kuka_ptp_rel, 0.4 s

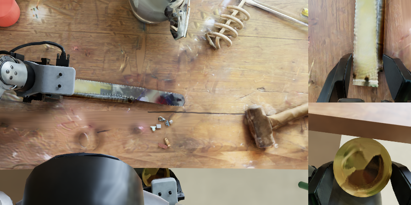R joints 51 -13 22 -8 -3 -14 -2, 30 -134 -54, 69 10 -72, 13 -99 0, 60. L joints -58 66 -68 -18 -29 31 -42, 216 78 13, -4 -51 -86, -100 6 1, 38. Camera 147 7 853, 5 -14 -99, 3 -99 15

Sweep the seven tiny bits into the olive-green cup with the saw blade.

R: GRIP(46.1)
L: PTP_REL {A1 4.91, A2 3.41, A3 1.06, A4 -3.42, A5 -1.81, A6 -3.07, A7 4.71}
L: GRIP(20.1)
